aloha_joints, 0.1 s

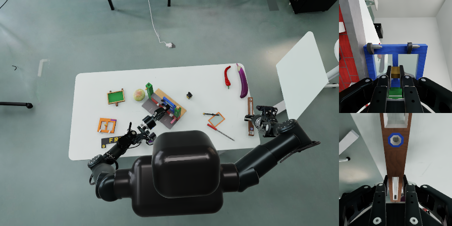R joints 80 -58 -61 76 -46 -8 7, 339 -509 44, 50 -8 -86, 17 99 0, 28. L joints -19 12 -36 -67 -120 12 31, 401 10 142, 61 -79 0, 0 -1 100, 17. Camera 9 17 1214, 31 -1 -95, -7 -100 -1
[-0.329, 0.215, -0.626, -1.166, -2.095, 0.202, 0.536, 0.19, 1.392, -1.007, -1.059, 1.321, -0.802, -0.147, 0.130, 0.32]

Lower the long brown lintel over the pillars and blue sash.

[-0.329, 0.215, -0.626, -1.166, -2.095, 0.202, 0.536, 0.00, 1.329, -0.959, -1.036, 1.123, -0.778, -0.061, 0.259, 0.00]
